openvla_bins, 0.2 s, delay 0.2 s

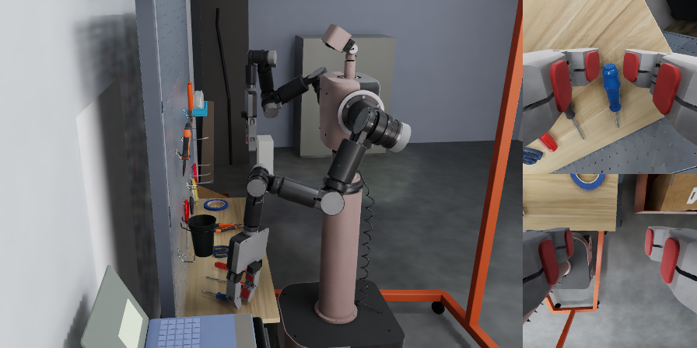R -51 -137 2362, -1 94 34, -10 -34 94, 105. L -68 415 1602, -13 91 40, -63 24 -74, 29. Camera 958, 0 -94 -34

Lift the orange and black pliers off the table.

128 128 128 128 128 128 255 129 128 128 128 128 128 101
